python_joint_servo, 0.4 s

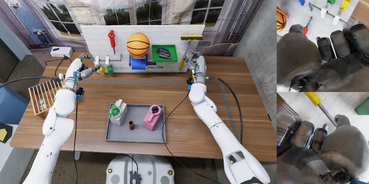R joints -25 -32 -37 -71 19 -5 -33, 796 -262 216, 80 52 -30, -54 84 3, 25, tips -56 -141 234, -53 -174 235, -27 -138 139, -6 -140 136, 14 -147 129. L joints 51 29 6 -124 13 43 -7, 657 224 296, 60 -58 -55, 70 72 1, 45, tips -64 128 239, -63 184 239, -27 136 142, -7 138 139, 12 145 130. Camera 152 3 853, 52 1 -85, 2 -100 -1
right.servo_j([-0.432, -0.550, -0.650, -1.239, 0.325, -0.094, -0.584])
right.gripper.move(0.025)
right.move_thumb(-0.056, -0.141, 0.234)
right.move_index(-0.053, -0.174, 0.235)
right.move_middle(-0.027, -0.138, 0.139)
right.move_ring(-0.006, -0.140, 0.136)
right.move_little(0.014, -0.147, 0.129)
left.servo_j([0.888, 0.515, 0.100, -2.172, 0.230, 0.753, -0.128])
left.gripper.move(0.045)
left.move_thumb(-0.064, 0.128, 0.239)
left.move_index(-0.063, 0.184, 0.239)
left.move_middle(-0.027, 0.136, 0.142)
left.move_ring(-0.007, 0.138, 0.139)
left.move_little(0.012, 0.145, 0.130)

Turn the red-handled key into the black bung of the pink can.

right.servo_j([-0.519, -0.646, -0.599, -1.408, 0.364, -0.134, -0.589])
right.gripper.move(0.032)
right.move_thumb(-0.057, -0.139, 0.235)
right.move_index(-0.054, -0.177, 0.236)
left.servo_j([0.512, 0.097, 0.393, -1.787, 0.424, 1.025, 0.296])
left.gripper.move(0.043)
left.move_thumb(-0.064, 0.128, 0.238)
